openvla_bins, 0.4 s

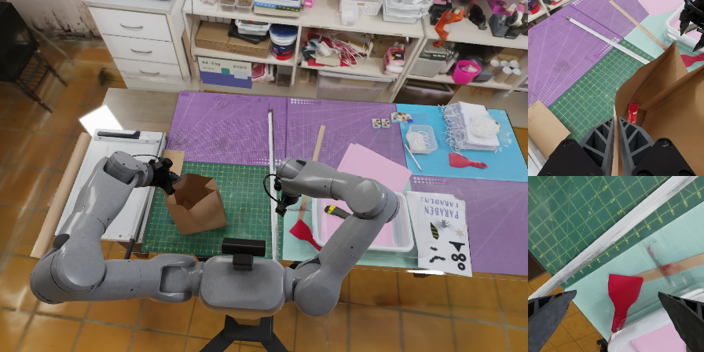R 100 130 1273, 1 56 83, 62 -66 43, 82. L -298 14 1101, 43 8 90, 61 70 -36, 4. Camera 1337, 2 -47 -88

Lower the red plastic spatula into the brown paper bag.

150 165 175 104 172 129 254 128 128 128 128 128 128 0
